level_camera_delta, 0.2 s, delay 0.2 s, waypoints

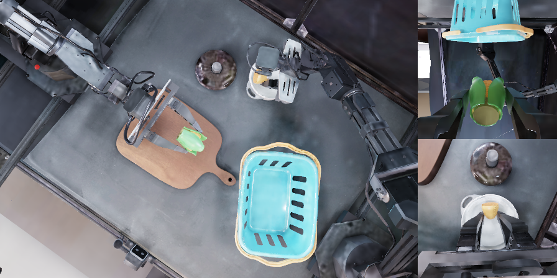R 151 878 239, -50 86 10, 18 -2 98, 26. L -40 690 57, 81 17 -56, 57 0 82, 46. Camera 912, 0 100 8, 100 0 0

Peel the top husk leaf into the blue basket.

R500502498500500499494 L500499500501500501490
